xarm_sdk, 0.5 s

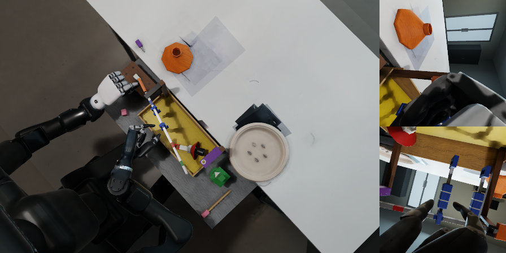R 397 72 113, 93 -15 -34, 6 96 -26, 30, tips -11 84 178, -16 134 188, -23 87 125, -40 84 125, -57 84 116. L 450 228 146, 91 -34 -22, 20 -11 97, 0, tips 21 106 166, 22 136 171, 26 104 118, 46 107 114, 62 108 107. Camera 437 -63 1102, 6 8 -100, 80 -61 0
right.set_servo_cartesian([396.8, 72.5, 112.9, -141.8, 64.8, -148.4])
right.set_gripper_position(287)
right.move_thumb(-11.3, 84.1, 178.4)
right.move_index(-16.1, 134.3, 188.4)
right.move_middle(-22.6, 86.9, 125.2)
right.move_ring(-39.7, 83.9, 125.0)
right.move_little(-57.3, 83.7, 116.4)
left.set_servo_cartesian([449.7, 228.5, 146.5, 102.8, -1.8, 69.0])
left.set_gripper_position(0)
left.move_thumb(21.2, 106.4, 166.4)
left.move_index(22.3, 136.4, 171.1)
left.move_middle(25.8, 104.4, 118.1)
left.move_ring(46.3, 106.8, 113.8)
left.move_little(61.7, 108.2, 107.3)

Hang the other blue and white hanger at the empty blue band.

right.set_servo_cartesian([378.6, 48.0, 104.5, -145.7, 62.7, -150.6])
right.set_gripper_position(341)
right.move_thumb(-11.1, 84.4, 178.4)
right.move_index(-16.0, 133.8, 188.4)
left.set_servo_cartesian([443.9, 229.2, 144.7, 102.8, -1.5, 69.0])
left.move_index(22.3, 135.9, 170.9)
